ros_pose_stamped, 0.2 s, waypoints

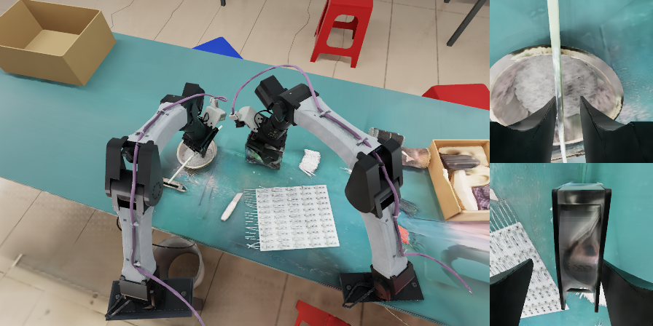R 386 -30 103, 6 37 -93, 94 -34 -8, 75. L 436 193 37, 16 -19 -97, -63 -77 5, 25. Camera -48 47 815, 49 0 -87, -3 -100 -2
right_pose: {position: {x: 0.3858, y: -0.0303, z: 0.1029}, orientation: {x: -0.808, y: -0.558, z: -0.132, w: 0.138}}
right_gripper: {position: 0.0746}
left_pose: {position: {x: 0.4361, y: 0.1933, z: 0.0369}, orientation: {x: 0.935, y: -0.331, z: 0.109, w: 0.065}}
left_gripper: {position: 0.0251}

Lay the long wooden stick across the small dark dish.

right_pose: {position: {x: 0.3966, y: -0.0412, z: 0.1419}, orientation: {x: -0.802, y: -0.562, z: -0.162, w: 0.124}}
right_gripper: {position: 0.0747}
left_pose: {position: {x: 0.4481, y: 0.1922, z: 0.0813}, orientation: {x: 0.931, y: -0.328, z: 0.148, w: 0.061}}
left_gripper: {position: 0.0262}
